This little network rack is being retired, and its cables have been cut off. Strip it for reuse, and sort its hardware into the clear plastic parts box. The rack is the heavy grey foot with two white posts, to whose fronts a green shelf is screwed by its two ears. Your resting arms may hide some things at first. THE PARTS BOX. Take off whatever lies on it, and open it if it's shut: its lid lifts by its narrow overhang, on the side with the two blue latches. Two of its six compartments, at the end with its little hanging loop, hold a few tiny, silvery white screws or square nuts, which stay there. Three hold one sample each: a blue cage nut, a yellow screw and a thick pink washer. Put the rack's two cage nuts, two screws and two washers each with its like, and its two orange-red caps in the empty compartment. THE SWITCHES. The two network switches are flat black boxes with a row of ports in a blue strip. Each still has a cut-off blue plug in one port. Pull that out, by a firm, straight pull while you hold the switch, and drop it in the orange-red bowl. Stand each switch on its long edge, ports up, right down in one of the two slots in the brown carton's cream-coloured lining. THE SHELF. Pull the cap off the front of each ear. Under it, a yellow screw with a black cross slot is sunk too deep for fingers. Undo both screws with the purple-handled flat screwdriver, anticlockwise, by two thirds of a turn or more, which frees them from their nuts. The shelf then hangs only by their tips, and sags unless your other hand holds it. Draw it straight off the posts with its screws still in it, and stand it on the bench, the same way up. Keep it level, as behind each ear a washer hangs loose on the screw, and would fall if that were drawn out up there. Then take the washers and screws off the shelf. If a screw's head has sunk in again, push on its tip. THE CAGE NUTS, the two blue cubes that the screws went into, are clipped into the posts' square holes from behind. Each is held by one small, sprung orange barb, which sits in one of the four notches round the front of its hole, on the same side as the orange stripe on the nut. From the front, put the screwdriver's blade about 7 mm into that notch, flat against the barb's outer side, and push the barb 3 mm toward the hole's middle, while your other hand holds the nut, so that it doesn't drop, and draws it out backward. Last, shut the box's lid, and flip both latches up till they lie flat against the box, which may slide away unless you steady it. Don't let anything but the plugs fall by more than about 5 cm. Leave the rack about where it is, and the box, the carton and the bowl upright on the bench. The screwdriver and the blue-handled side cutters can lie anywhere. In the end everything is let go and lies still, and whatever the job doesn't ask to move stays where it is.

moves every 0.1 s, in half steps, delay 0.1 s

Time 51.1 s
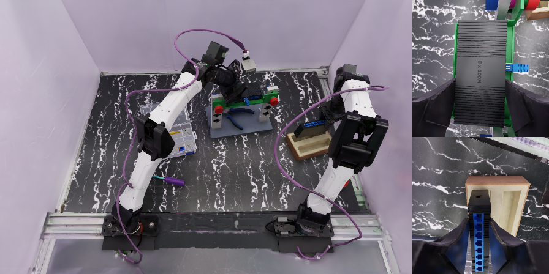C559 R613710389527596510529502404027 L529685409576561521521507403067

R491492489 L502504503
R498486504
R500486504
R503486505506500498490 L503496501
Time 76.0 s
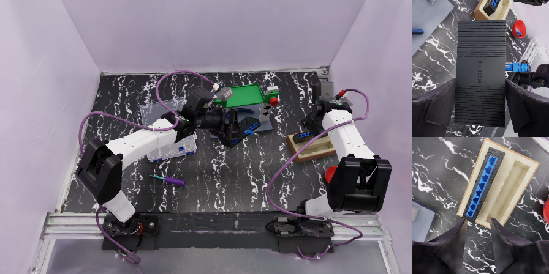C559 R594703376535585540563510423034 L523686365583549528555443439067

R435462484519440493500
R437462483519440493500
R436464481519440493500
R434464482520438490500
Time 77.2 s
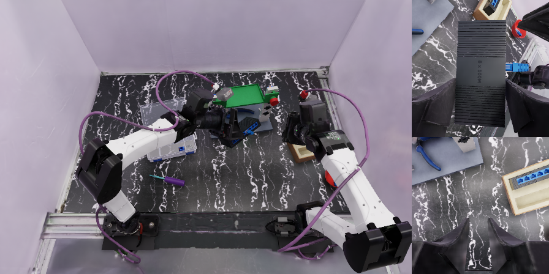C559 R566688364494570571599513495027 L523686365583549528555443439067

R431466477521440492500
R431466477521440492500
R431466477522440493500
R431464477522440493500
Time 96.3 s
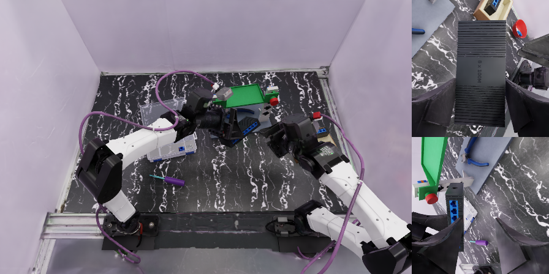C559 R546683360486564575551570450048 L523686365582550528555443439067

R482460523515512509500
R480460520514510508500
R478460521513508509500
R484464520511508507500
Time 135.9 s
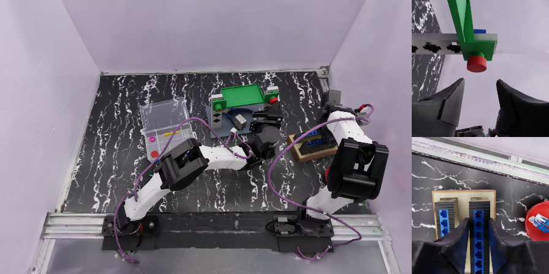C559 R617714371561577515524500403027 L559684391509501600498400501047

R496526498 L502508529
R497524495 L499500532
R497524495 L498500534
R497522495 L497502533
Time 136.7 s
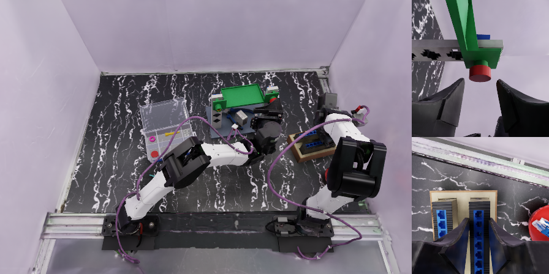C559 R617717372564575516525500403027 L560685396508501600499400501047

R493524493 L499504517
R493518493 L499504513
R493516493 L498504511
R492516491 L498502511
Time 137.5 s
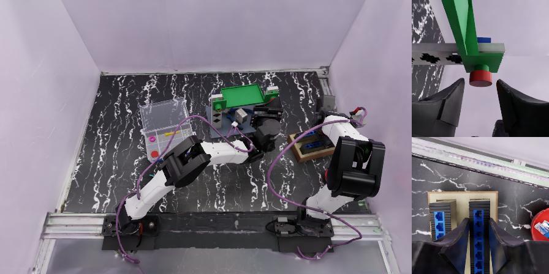C559 R617718372566573517525500403027 L560686398509501600500400502047

R492512491496500505490
R492512491496500505490
R492512491496500505490
R492512491496500505490
R492512491496500505490
R492512491496500505490
R492512491497500507514 L500502500501498502471
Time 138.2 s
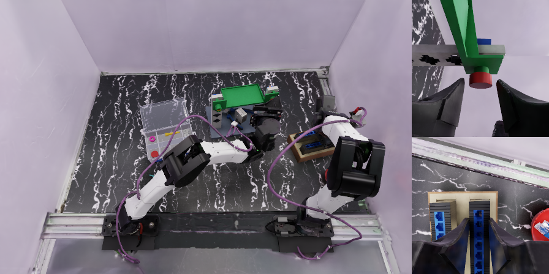C559 R617718372566573517525500403027 L559686399509501600499400502047

R492512491497500507512 L502502499501498502471
R492512491497498507511 L502502499501498502479
R493506493494496506500 L500500500501498502488
R494504494495496503500 L500500500501498502488
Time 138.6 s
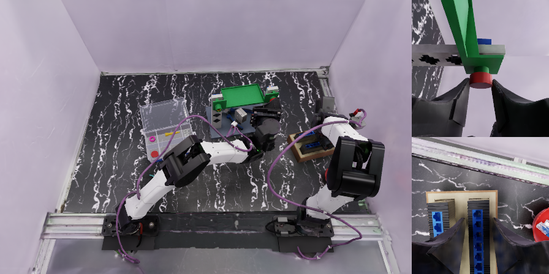C559 R617720372566573517524501403038 L559686399509501600499400501031

R496502493495496503500 L498500501499498503488
R497500492494498502500
R497500492494498502500
R500482493
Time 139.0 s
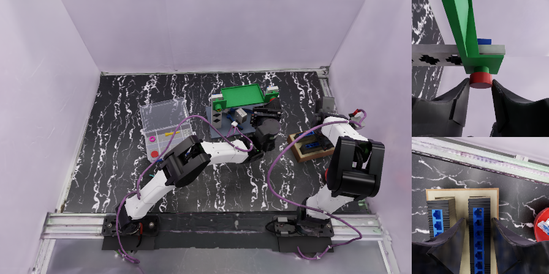C559 R616720372564575517524501403038 L559686399509501600499400501031

R501464497
R501452502
R502454506
R502456503
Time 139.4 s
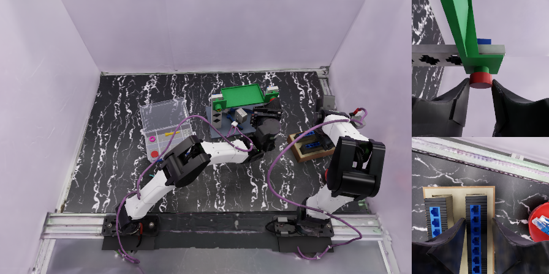C559 R616718371563576515524498403038 L559686399509501600500400501031

R503458501
R503454505505498497500
R504452507507498496500
R504452507507498496500
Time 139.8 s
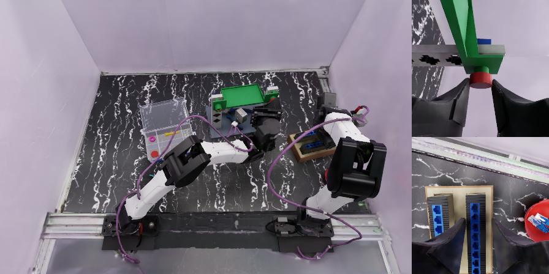C559 R616716370563576514525497403038 L559686399509501600500400501031

R503454505505500497500
R503456505505500497500
R503462505505500497500
R505468504508500497500
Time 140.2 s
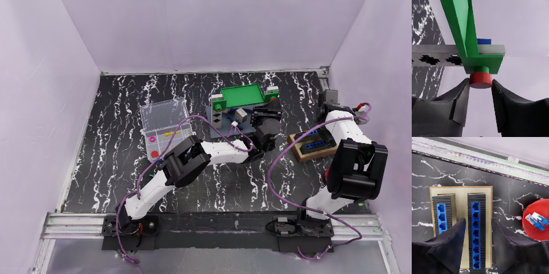C559 R616712371563576514525497403038 L559686399509501600500400501031

R505472504508500497500
R504472507508500497500
R503474508508498497500
R503476508508498497500
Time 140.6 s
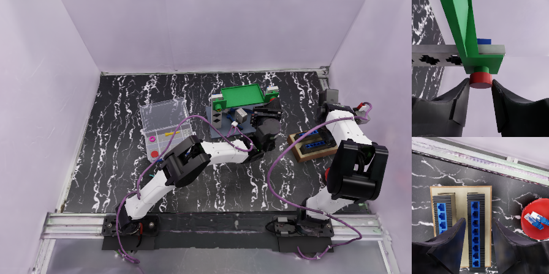C559 R616712370563576514525497403038 L559686399509501600500400501031

R503478508508500497500
R503482508505500497500
R502490506
hold
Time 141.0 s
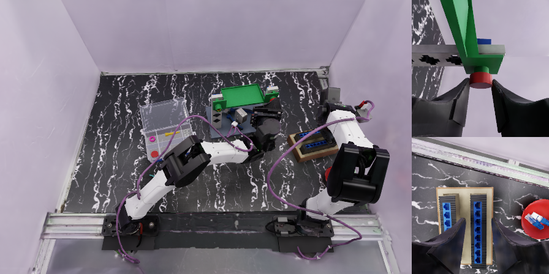C559 R616709371564575517525500403038 L559686399509501600500400502031

R502504496
R502504496
R502504496
R502504496
R502504496
R503504498
R502504499
R502504499
R502504499
R501504497
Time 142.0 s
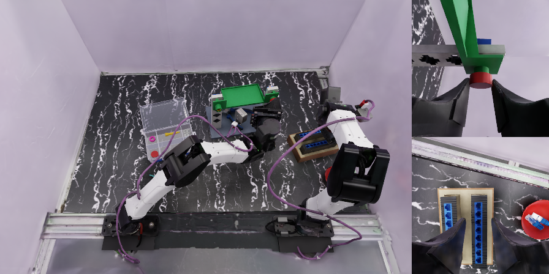C559 R616708371564575517525500403038 L559686399509501600500400502031

R501504497 L501502487
R499504498 L504502476
R499504498 L504502469
R499504498 L505502466
L505502464
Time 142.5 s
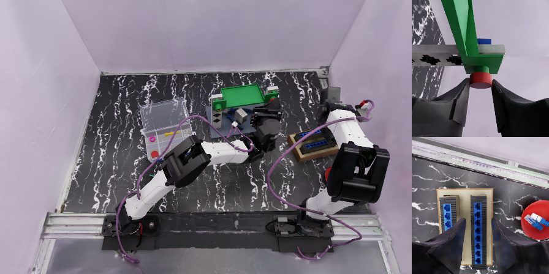C559 R616708371564575516525500403038 L559686398508501600500400502031

L507502462
L507502458
L508502452
L509502447
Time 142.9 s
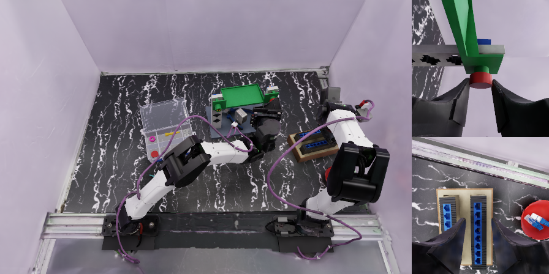C559 R616708371564575516525499403038 L559686398508501600499400501031

L511504443
L509504447
L505498466
L494480490502498492490
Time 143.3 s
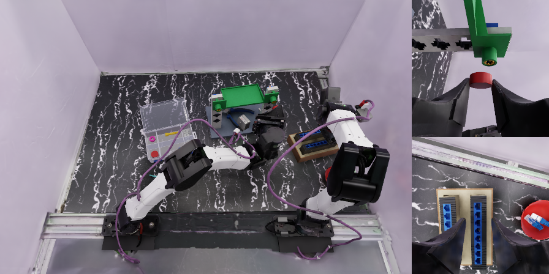C559 R616708371564575516525499403038 L562689391510503599504400503031

L489472502504498488490
L489472502504498488490
L489470502504498488490
L491468501504498488490
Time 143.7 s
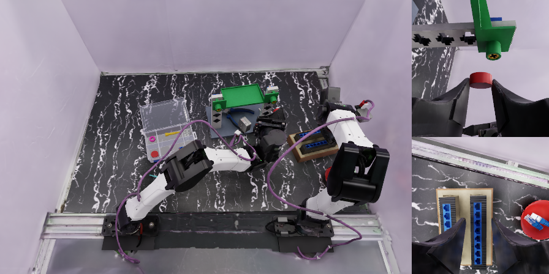C559 R616709371564575516525499403038 L562690390510504599506400504031

L492466503504498488490
L494466502504498488490
L497472502504500491490
L497484502503500493490
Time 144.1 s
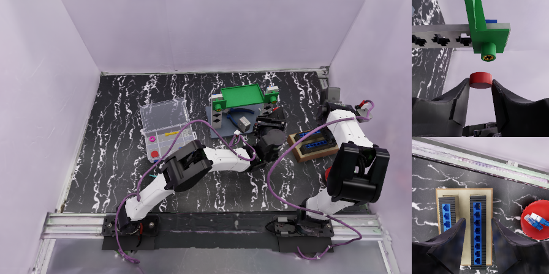C559 R616709371564575516525499403038 L562687390509502600502400502031

hold
L501510502
L503512501
L504512500
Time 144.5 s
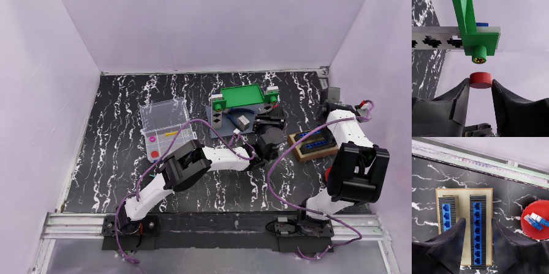C559 R616709371564575516525499403038 L561685390509501600499400501031

L503510498
L502510499
L502510499
L502510499
L502510499
L502510499
L478508483490502504490
L453506466484502505490
L432500453480504506490
L422470455479504497490
L418458464480504491490
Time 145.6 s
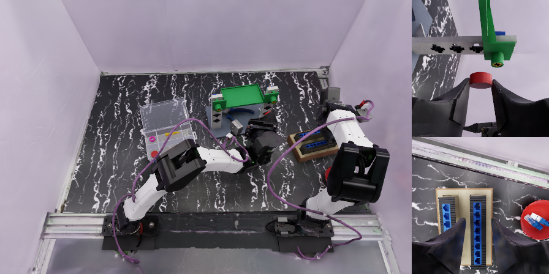C559 R616709371564575516525499403038 L553691386508509599506401509031

L416474468479506492490
L443498477483506496490
L440516484481506500490
L435520487479504501490
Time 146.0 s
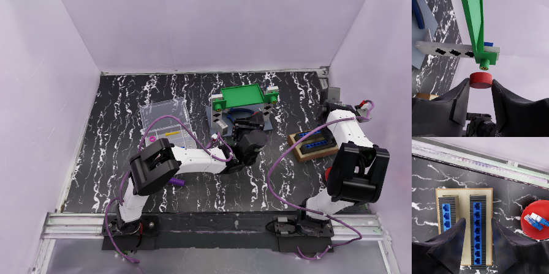C559 R616709371564575516525499403038 L541685381511516598503401516031

L418522483473506503490
L438502487480504498490
L437492486481504496490
L434502482480504498490
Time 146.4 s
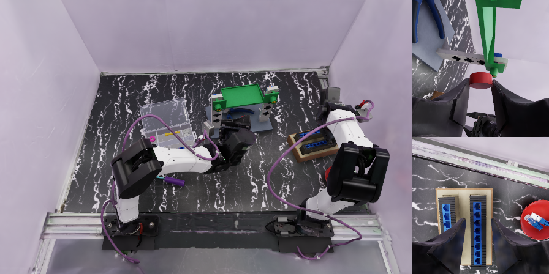C559 R616709371564575516525499403038 L530686379512526596505403526031

L417522477476506503490
L435518484481504503490
L437510486479504501490
L435512484479506501490
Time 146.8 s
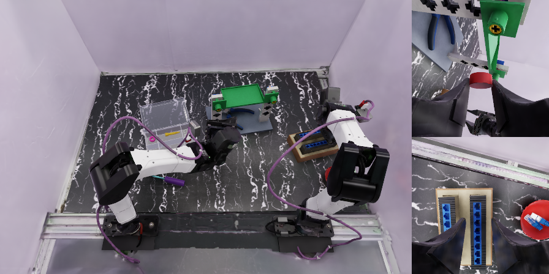C559 R616709371564575516525499403038 L519687377513534593506406534031

L420522478474506504490
L434518482481504503490
L436512481479504501490
L435518480478506502490
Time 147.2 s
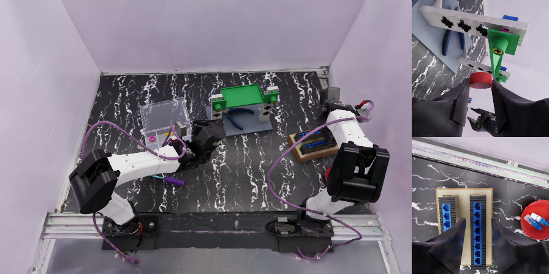C559 R616709371564575516525499403038 L507687375514542590507409541031

L418528476473506505490
L436522481479504504490
L439524482473502503490
L438536480467502504490
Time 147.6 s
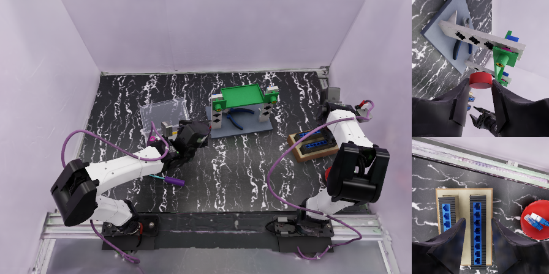C559 R616709371564575516525499403038 L496687373515549586507413549031

L437544483464500506490
L425546483458496505490
L428550479454496503490
L443544481459496502490
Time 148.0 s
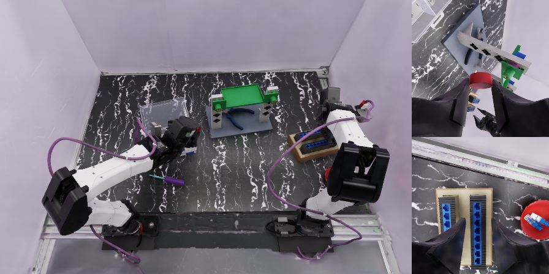C559 R616709371564575516525499403038 L485691372512561578507421561031

L441540481457494499490
L439532479456494497490
L451520486462496496490
L443514489462494496490
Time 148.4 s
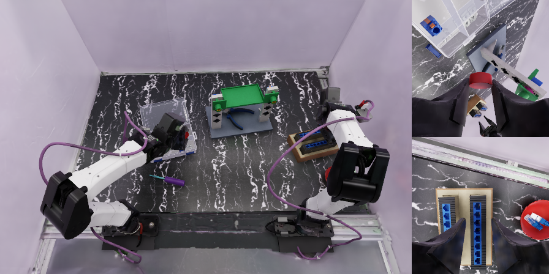C559 R616709371564575516525499403038 L474699371507577564504436576031

L444516483459496495490
L454516484465500496490
L444524486460498500490
L443532481455500500490
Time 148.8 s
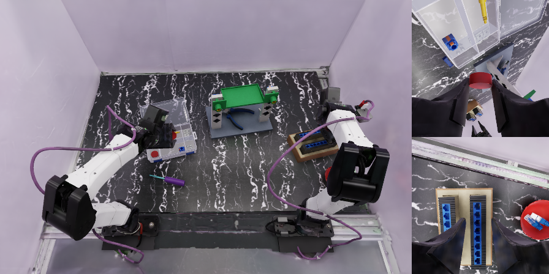C559 R616709371564575516525499403038 L463701370505586552497449586031

L457528485460502500490
L445532485457500499490
L447532479454502498490
L456526483461502499490
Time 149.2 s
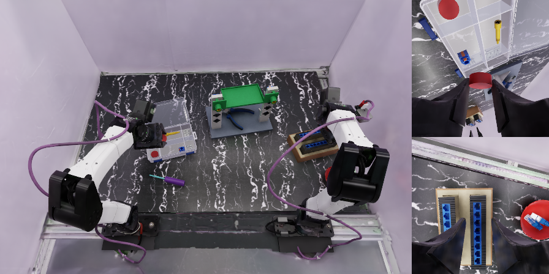C559 R616709371564575516525499403038 L453705369503593536493465593031

L457532485461500499490
L471534480466502498490
L476532484466502498490
L475530487470500498490
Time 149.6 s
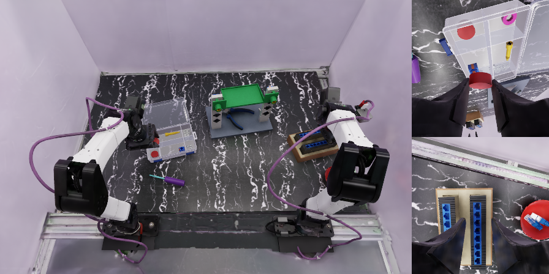C559 R616709371564575516525499403038 L446710368502598520490480597031

L484524489475502497490
L492520491479502497490
L497518492482502497490
L498518494482500497490
